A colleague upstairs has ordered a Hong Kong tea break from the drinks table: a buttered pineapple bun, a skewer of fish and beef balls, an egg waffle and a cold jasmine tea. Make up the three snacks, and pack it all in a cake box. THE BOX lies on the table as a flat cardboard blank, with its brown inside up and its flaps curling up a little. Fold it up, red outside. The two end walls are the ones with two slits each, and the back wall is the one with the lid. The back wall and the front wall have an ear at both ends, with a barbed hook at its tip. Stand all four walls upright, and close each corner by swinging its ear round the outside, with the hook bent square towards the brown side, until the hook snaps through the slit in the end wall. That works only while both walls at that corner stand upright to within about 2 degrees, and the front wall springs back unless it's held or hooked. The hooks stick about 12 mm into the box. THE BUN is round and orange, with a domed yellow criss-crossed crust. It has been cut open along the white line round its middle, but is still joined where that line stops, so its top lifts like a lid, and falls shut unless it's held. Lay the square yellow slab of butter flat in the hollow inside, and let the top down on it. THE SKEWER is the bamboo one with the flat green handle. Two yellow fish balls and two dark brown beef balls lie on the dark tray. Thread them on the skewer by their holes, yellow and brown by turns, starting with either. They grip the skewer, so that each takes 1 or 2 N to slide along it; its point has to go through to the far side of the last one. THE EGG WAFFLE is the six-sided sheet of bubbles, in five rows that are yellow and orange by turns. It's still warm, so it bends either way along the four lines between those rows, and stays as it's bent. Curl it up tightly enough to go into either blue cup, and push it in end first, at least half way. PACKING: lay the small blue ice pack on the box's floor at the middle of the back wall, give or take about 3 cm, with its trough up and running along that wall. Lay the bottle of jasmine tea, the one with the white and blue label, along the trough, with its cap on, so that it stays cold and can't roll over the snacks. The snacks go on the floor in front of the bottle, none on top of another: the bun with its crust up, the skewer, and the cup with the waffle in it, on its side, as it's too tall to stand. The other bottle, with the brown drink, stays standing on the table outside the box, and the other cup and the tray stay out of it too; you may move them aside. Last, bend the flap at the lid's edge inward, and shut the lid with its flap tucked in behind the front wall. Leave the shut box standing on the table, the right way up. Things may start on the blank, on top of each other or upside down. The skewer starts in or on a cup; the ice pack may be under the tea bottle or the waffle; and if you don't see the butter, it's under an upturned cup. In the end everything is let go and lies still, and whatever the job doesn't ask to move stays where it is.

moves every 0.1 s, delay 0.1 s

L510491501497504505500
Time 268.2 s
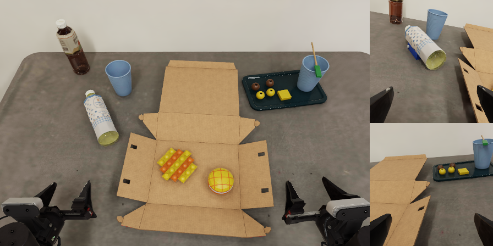C555 R567645313483523596598516513089 L430650314514528595597479491089

L520481503494508509500
L537478507493514517500
L549485510492517522500
L552494510491520526500
L548493511493522526500
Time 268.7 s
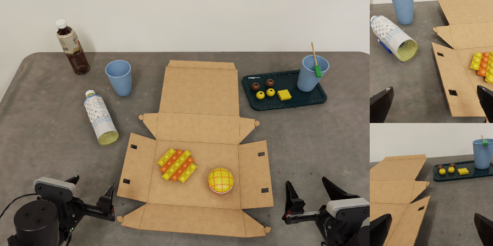C555 R567645313483523596598516513089 L447649315526548584596499471089

L546495510493525525500
L545498509492527525500
L544501506492529525500
L543502505492530524500
L541503504493532524500
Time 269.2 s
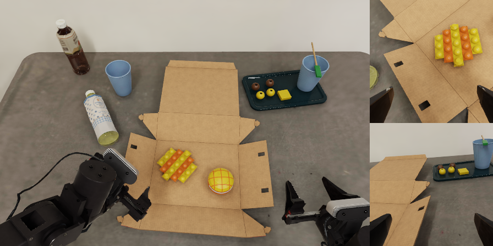C555 R567645313483523596598516513089 L468649320532572562569527433089

L540503504493533523500
L540504504493534522500
L539504503493534521500
L539505502493535520500
L539506501492535520500
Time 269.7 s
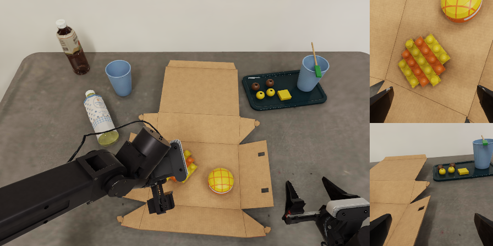C555 R567645313483523596598516513089 L488651323528589536515533407089

L540507501492536520500
L540507501492536519500
L540509500491536518500
L541510500491536517500
L537512499491532515500
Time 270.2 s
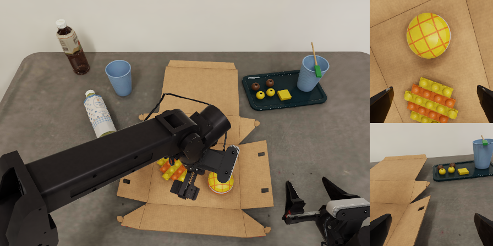C555 R567645313483523596598516513089 L510654326514598514456519412089

L533513497491528514500
L522518496492522512500
L512524494493517510500
L502517495494510506500
L498507497496504503500
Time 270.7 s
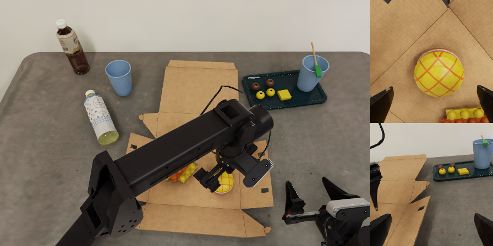C555 R567645313483523596598516513089 L524662327500600503425502433089

L498501497
L499502498
L499503497
L498503497
L498502498
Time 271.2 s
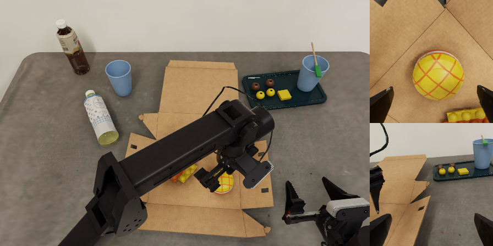C555 R567645313483523596598516513089 L524662327499600502424501435089

hold
hold
hold
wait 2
L500514501500496501500
L499529501500492501500
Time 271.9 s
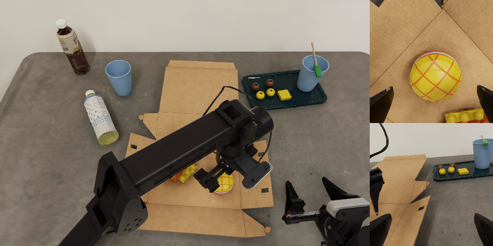C555 R567645313483523596598516513089 L524664326499600499424499435089

L499530502500493500500
L501520504501495499500
L503510505502497498500
L501509502
L500505501501499499469
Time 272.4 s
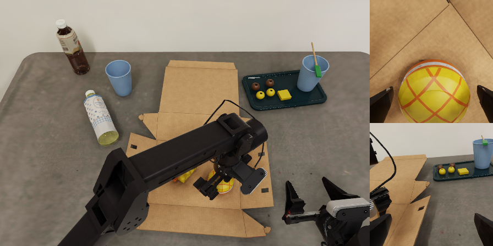C555 R567645313483523596598516513089 L523675326497600498429497430089

L501500502501499499469
L501497502501499499481
L500497501501499500489
L500496501501499500489
L500496501501499500489
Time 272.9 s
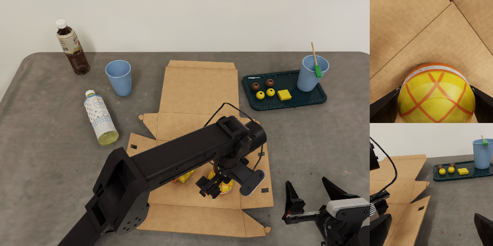C555 R567645313483523596598516513089 L523677326497600498429497430070

L501497501
L501498501
L500498501
hold
hold
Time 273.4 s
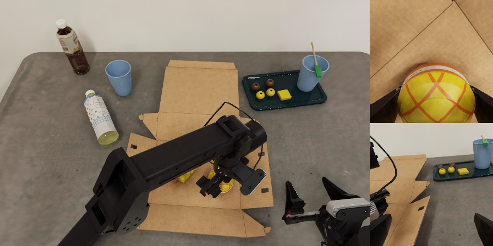C555 R567645313483523596598516513089 L523676327497600499430497429070

L496485500500497500490
L492471500500494499490
L468468504500487499490
L447476508500481499490
L432488511500475500490
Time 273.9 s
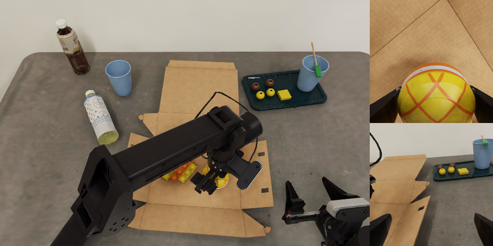C555 R567645313483523596598516513089 L519668326498600500434499425070

L432494512500473499490
R489496503498497499500 L434495510501474499490
R479492506497495498500 L433495510501474499490
R462495512497491497500 L439496509501478499490
R452502516497488496500 L445498509500481499490
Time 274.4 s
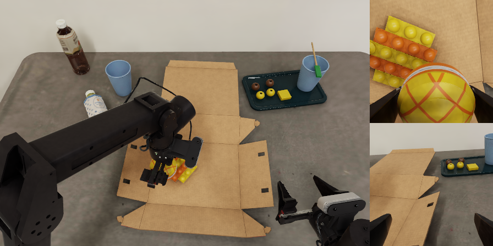C555 R561645314477529593597514519089 L481662331498600498474498403070

R443507518497484495500 L457498506500488499490
R441502520499482496500 L465499504500492499490
R436504520499478495500 L483500502500497499490
R433508519498475493500 L495501501
R431513517497473492500 L501501499
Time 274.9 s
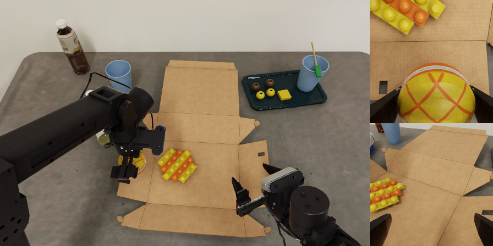C555 R534652323456543579589508546089 L463661334498600499491498400070

R432516515497474492500 L502501499
R439518513498478493500 L502501499
R446519511498481494500 L501501499
R462520509499486496500
R474523506500490497500
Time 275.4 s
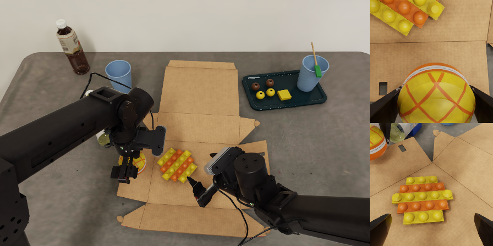C555 R506661330438553557569503573089 L463661333498600498491498400070

R488516502500495498500
R493505500501497500500
R496498500
R496500499
R497501499
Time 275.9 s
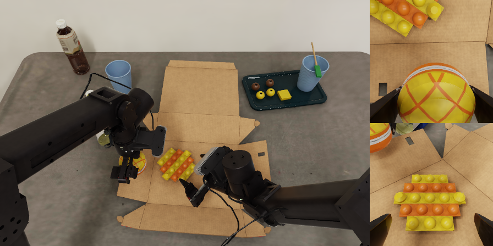C555 R503666332436555553565501576089 L464661333499600498490498400070

R497501499
R498500499
hold
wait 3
R497512501
R495523503
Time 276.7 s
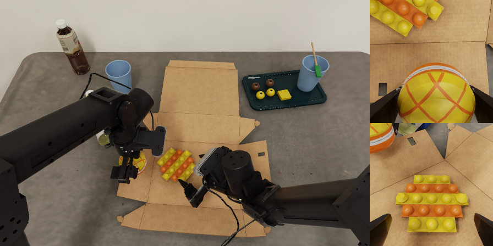C555 R502667332435555553564501577089 L464661333499600498490498400070

R496522503
R497511503
R497506503
R498508503
R500506502499501500465
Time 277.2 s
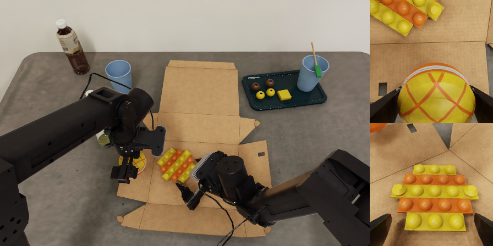C555 R500675332435555552563501578089 L464661333499600498490498400070

R500502502500501500465
R501500501500501500478
R501501500499501500491
R501501500499501500490
R501501500499501500490
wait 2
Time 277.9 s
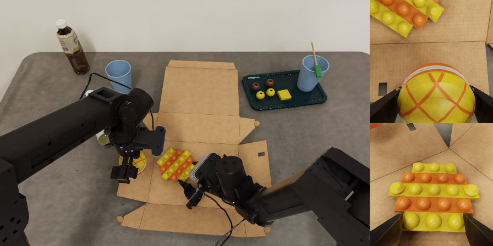C555 R499676333435555552563501577064 L464661333499600498490498400070

hold
hold
hold
R501488500
R501475501
R501461502
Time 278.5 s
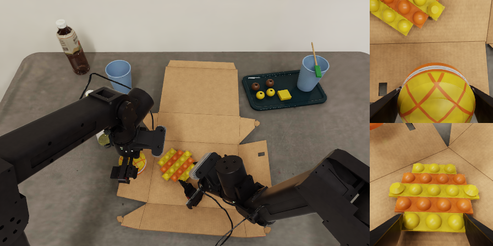C555 R500673332436556552564502577064 L464661333499600498490498400070

R501455502
R522459500
R542464500
R558479499501497492490
R563491496500494484490
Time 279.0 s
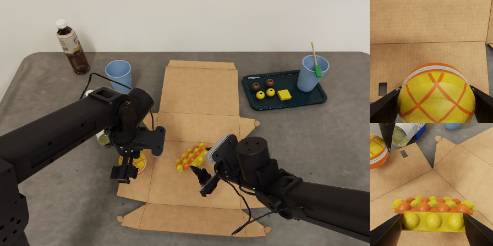C555 R511655334437556554566502575064 L464661333499600498490498400070

R563500494496490476490 L517502499
R560501494493486471490 L534504497
R560500493489480474490 L550507496
R563502490484477478490 L554510496
R564503487482475490490 L538518498
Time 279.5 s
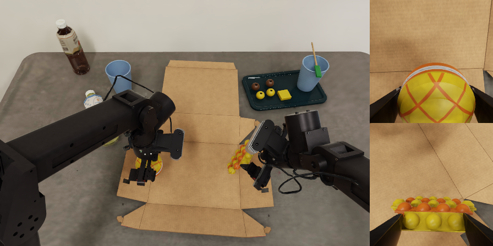C555 R542653334456582538552489585064 L477663332499600498488498401070

R562502486481474500490 L521525499
R561500487487477513490 L506518502
R559498488493481522490 L503509502
R560497489503489529490 L501502501
R560496492510495532490
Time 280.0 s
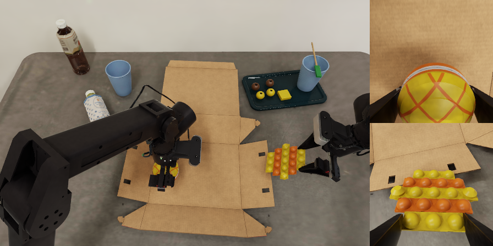C555 R576655332443582506526511596064 L485669332499600498490498401070

R560496494515500529490
R559498497517503525490 L500502501
R545511498512503516490
R532524499506501509490
R513529500502499505490
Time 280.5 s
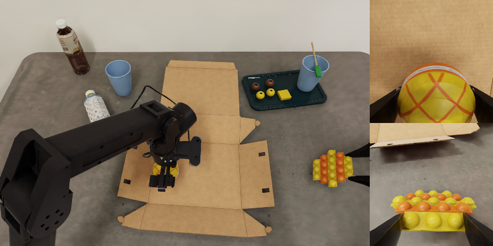C555 R606662329421558520526502597064 L485669332498600498490498401070

R504529499501500504490
R499522499
R498515499
R498510500
R498510500
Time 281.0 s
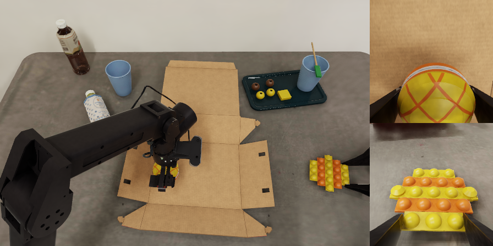C555 R608674329420556520525501597064 L485670332498600498490498401070

R498506499
R497501499
R497498499
R497498499
R497499499
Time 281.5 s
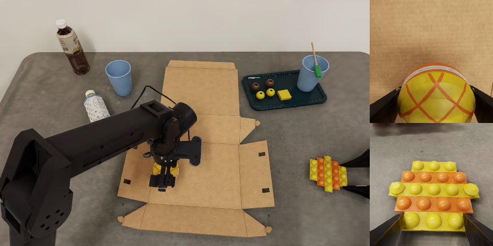C555 R608676329420556520525501597064 L485669332498600499490498401070

R498499499
R498498499
R498498499
R499499500
R499499500
hold
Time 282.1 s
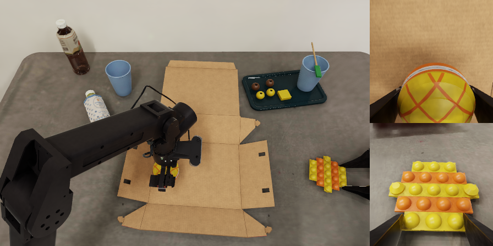C555 R608676329419555521525501597064 L485669332498600499490498401070

hold
hold
hold
hold
R499499501498500494490 L501509499
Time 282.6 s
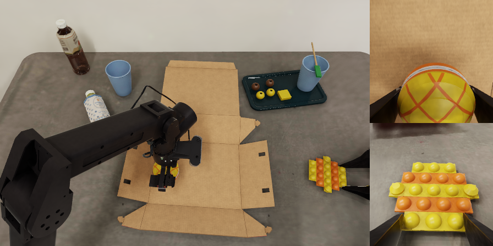C555 R608676329419555520525501597064 L485669332498600499490498401070

R499498501497500487490 L502519499500499499490
R500499501495499478490 L502521498
R502501501493500473490 L501517499
R504503501492501470490 L501509499
R505504502493501470490 L500505498
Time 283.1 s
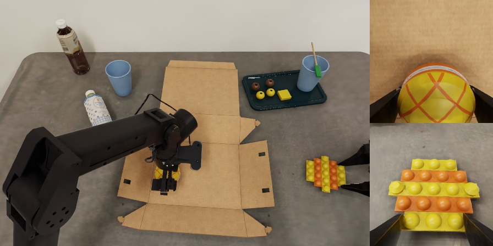C555 R606674329435574516525501597064 L486676332499600499491499400070

R506504502493501469490 L500502498
R506503503493502469490 L500501498
R506502504494502470490 L500501498
R507501504495502471490 L500501498
R507501504495502472490 L500501498
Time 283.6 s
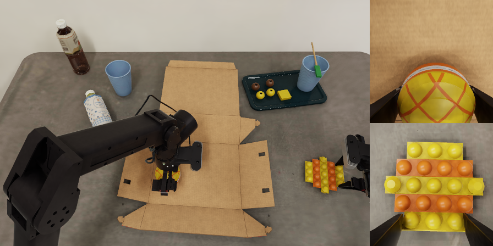C555 R604674329473596505524502597064 L486676332499600499491499400070

R507500504496503473490
R507499504496503472490
R507498504495502471490
R506497505495502468490
R505496504495502467490
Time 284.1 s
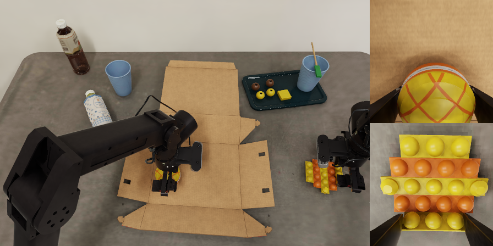C555 R603672329513599494524502597064 L486676332499600499491499400070

R504496504496503467490
R503496504496503467490
R502496504496502468490
R501496504496502468490
R500497504497502471490
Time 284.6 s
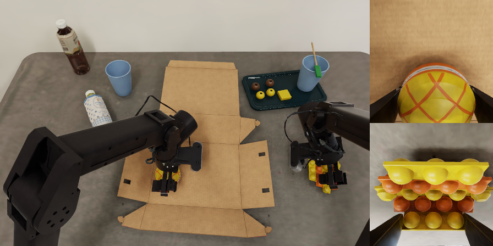C555 R602671330559579484524502597064 L486676332499600499491499400070

R499498503497502474490
R500499502499502481490
R500500501499501487490
R500501501501501493490
R501502501501501497490
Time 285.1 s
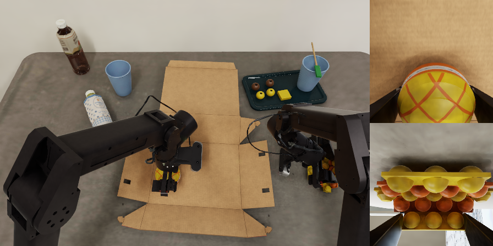C555 R601670331580556479525500597064 L486676332499600499491499400070

R501502501
R501502501
R501502501
R501502501
R501502501
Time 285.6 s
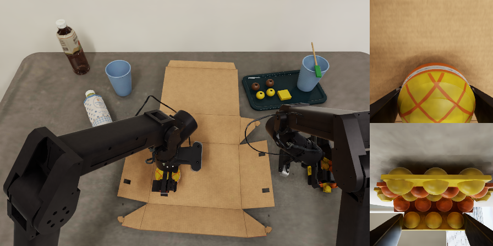C555 R601670331581554479525499597064 L486676332499600499491499400070

R501502501
hold
hold
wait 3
R499501500501500500521 L500500500500500500520
R499501500500500500521 L500500500500500500520
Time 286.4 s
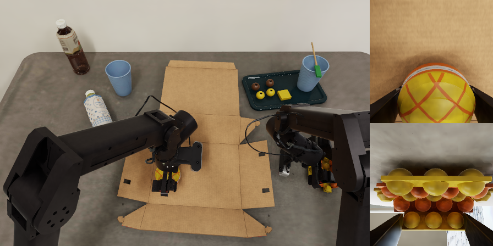C555 R601670331582554479526498597066 L486676332499600499491499400072

R499499501500500500514 L500500500500500500514
R501494501
R502494501
R502495500
R501496501
